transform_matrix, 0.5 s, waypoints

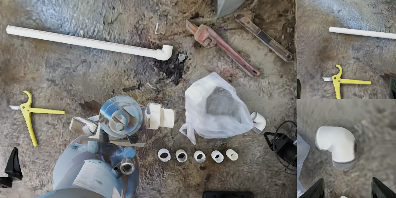R 268 -353 86, 32 31 -90, -54 -72 -44, 52. L 273 511 306, 84 0 -55, 1 -100 2, 98. Camera 497 129 1060, -10 -4 -99, 2 -100 4
right matrix: 0.783 -0.536 0.317 0.268 -0.619 -0.719 0.314 -0.353 0.060 -0.442 -0.895 0.086; gripper: 0.052
left matrix: 0.546 0.011 0.837 0.273 0.026 -1.000 -0.004 0.511 0.837 0.024 -0.547 0.306; gripper: 0.098

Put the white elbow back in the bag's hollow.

right matrix: 0.786 -0.540 0.302 0.278 -0.617 -0.712 0.334 -0.326 0.034 -0.449 -0.893 0.031
left matrix: 0.546 0.012 0.838 0.273 0.026 -1.000 -0.003 0.511 0.838 0.024 -0.546 0.306
